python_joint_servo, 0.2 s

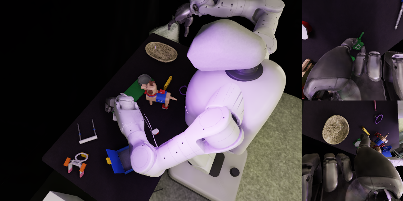R joints 105 -86 -4 108 -101 38 3, 423 -361 276, 0 0 -100, -100 0 0, 94, tips -64 -41 199, -64 -156 198, -26 -77 96, -5 -81 91, 14 -87 80. L joints 53 -42 24 84 -145 31 -8, 519 217 39, 13 31 -94, 97 -22 7, 25, tips -41 79 195, -42 114 196, -22 72 103, -2 75 100, 16 82 87. Camera 62 534 1045, 27 -43 -86, -85 -53 0
right.servo_j([1.840, -1.506, -0.067, 1.893, -1.754, 0.661, 0.046])
right.gripper.move(0.094)
right.move_thumb(-0.064, -0.041, 0.199)
right.move_index(-0.064, -0.156, 0.198)
right.move_middle(-0.026, -0.077, 0.096)
right.move_ring(-0.005, -0.081, 0.091)
right.move_little(0.014, -0.087, 0.080)
left.servo_j([0.930, -0.739, 0.413, 1.465, -2.539, 0.533, -0.144])
left.gripper.move(0.025)
left.move_thumb(-0.041, 0.079, 0.195)
left.move_index(-0.042, 0.114, 0.196)
left.move_middle(-0.022, 0.072, 0.103)
left.move_ring(-0.002, 0.075, 0.100)
left.move_little(0.016, 0.082, 0.087)

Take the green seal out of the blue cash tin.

left.servo_j([0.915, -0.729, 0.409, 1.432, -2.542, 0.483, -0.148])
left.gripper.move(0.008)
left.move_thumb(-0.042, 0.079, 0.195)
